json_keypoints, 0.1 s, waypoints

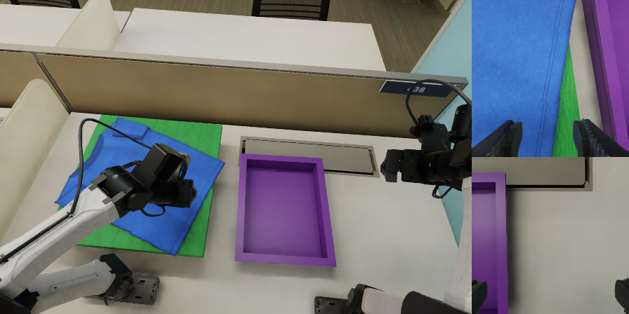R 275 -352 315, 46 1 -89, 2 -100 0, 81. L 222 158 178, 40 -31 -86, -13 -95 28, 32. Camera -92 12 858, 55 3 -84, 10 -99 3
{"right": {"points": [220.1, -353.7, 421.2, 274.4, -301.8, 314.9, 276.5, -402.8, 314.6]}, "left": {"points": [173.6, 195.1, 281.3, 218.6, 133.0, 185.5, 225.6, 182.1, 170.9]}}

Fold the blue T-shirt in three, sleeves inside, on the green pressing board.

{"right": {"points": [220.1, -353.6, 421.3, 274.5, -301.6, 315.0, 276.6, -402.8, 314.7]}, "left": {"points": [161.2, 184.5, 268.4, 199.7, 124.6, 168.3, 210.0, 174.8, 156.1]}}
